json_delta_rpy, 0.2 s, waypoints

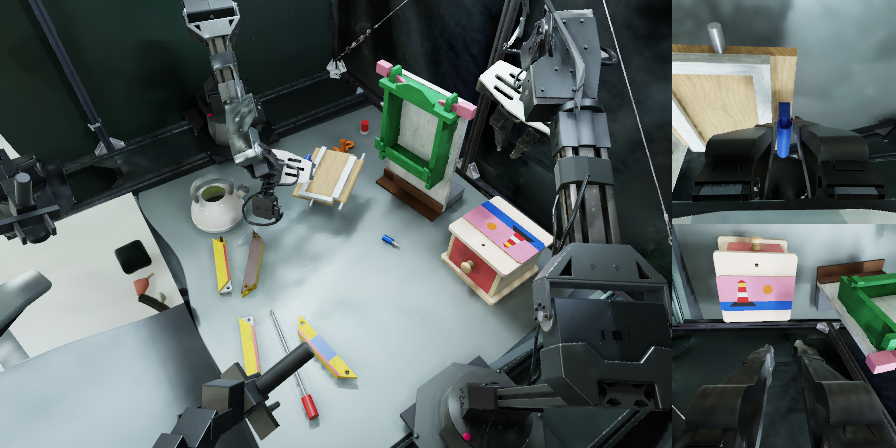R 191 -235 360, 26 19 -95, -12 98 17, 14. L 30 148 105, 59 31 -75, -57 81 -12, 11. Camera -311 -529 794, 35 55 -76, 84 -55 -1

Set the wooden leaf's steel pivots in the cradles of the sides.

{"right": {"position": {"x": -4.4, "y": 17.4, "z": 1.8}, "rotation": {"roll": -3.7, "pitch": -1.5, "yaw": 10.5}, "grip": 0.30}, "left": {"position": {"x": -4.3, "y": -23.1, "z": 11.4}, "rotation": {"roll": 2.4, "pitch": -5.1, "yaw": -11.6}, "grip": 0.00}}
